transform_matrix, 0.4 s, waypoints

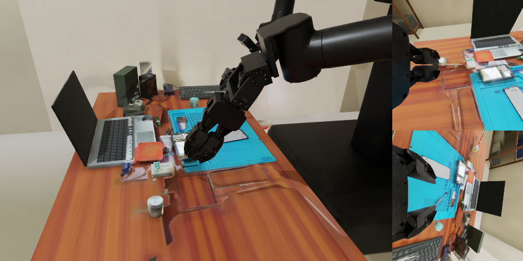R 322 -245 117, 74 13 -66, 23 -97 7, 69. L 497 215 155, 51 -9 -85, -85 9 -52, 4. Camera 571 820 555, -11 -87 -48, -99 13 -1
right matrix: 0.627 0.234 0.743 0.322 0.202 -0.970 0.134 -0.245 0.752 0.066 -0.656 0.117; gripper: 0.069
left matrix: -0.122 -0.851 0.511 0.497 -0.992 0.086 -0.094 0.215 0.035 -0.519 -0.854 0.155; gripper: 0.004

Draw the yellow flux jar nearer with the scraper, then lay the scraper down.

right matrix: 0.767 -0.086 0.636 0.363 -0.063 -0.996 -0.059 -0.316 0.639 0.005 -0.769 0.114
left matrix: 0.201 -0.768 0.608 0.550 -0.979 -0.134 0.154 0.301 -0.037 -0.627 -0.778 0.140; gripper: 0.000
